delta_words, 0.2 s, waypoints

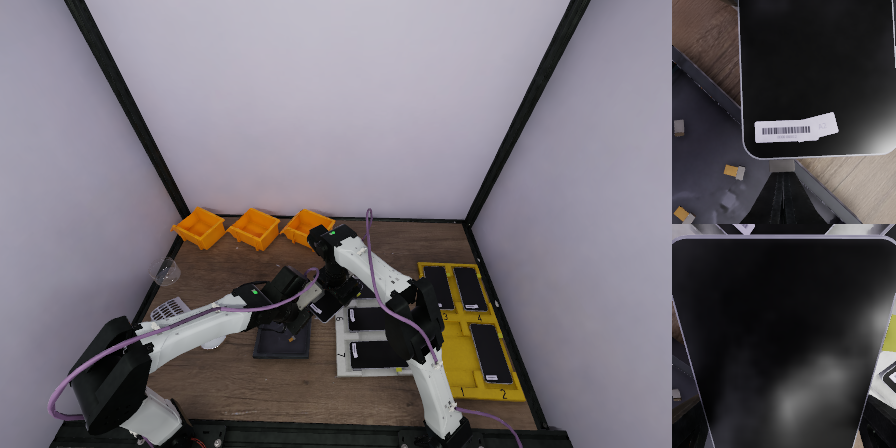R 13 754 429, 3 100 0, 70 -2 -71, 76. L -75 760 369, 38 87 32, 68 -3 -73, 0. Camera 859, 1 73 69, 100 -1 0

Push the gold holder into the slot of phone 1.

R right 33 down 5 near 12 ccw 4 close 41 L left 8 down 3 near 6 tipnear 1 ccw 11
